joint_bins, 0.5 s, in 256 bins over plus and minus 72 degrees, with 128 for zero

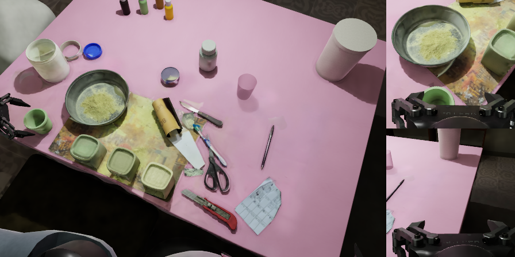R joints -117 70 70 137 25 -30 -30, 305 -327 176, 79 22 -58, 28 -96 2, 103. L joints 133 -14 -83 -55 -39 -15 76, 248 693 120, 38 -38 -84, -72 -70 -1, 102. Camera 91 72 971, 36 17 -92, 41 -91 0

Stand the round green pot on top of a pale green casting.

128 128 128 128 128 128 128 255 121 132 144 143 111 126 127 255
